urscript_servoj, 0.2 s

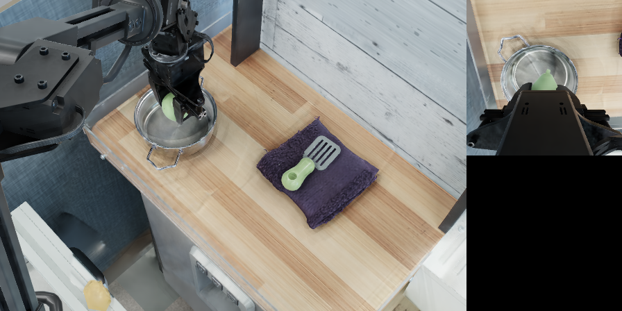R joints 30 14 22 0 54 33, 269 160 59, -1 0 -100, -5 -100 0, 28. Camera 42 -176 614, 35 37 -86, 73 -69 0
servoj([0.5308, 0.2378, 0.3754, -0.0021, 0.9439, 0.5692])
rq_move(127)

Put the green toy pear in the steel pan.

servoj([0.5435, 0.2303, 0.3805, -0.0153, 0.9266, 0.5775])
rq_move(255)
